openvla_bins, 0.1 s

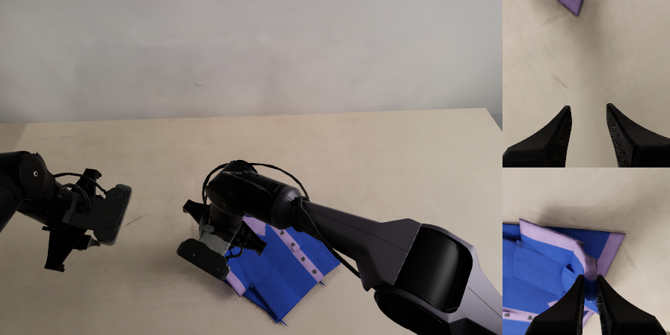R -60 145 655, -15 52 84, -87 -47 14, 11. L -274 111 583, 5 45 89, -16 89 -43, 38. Camera 704, 0 -60 -80

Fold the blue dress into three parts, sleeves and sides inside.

135 124 120 129 128 132 0 130 128 128 128 129 129 96
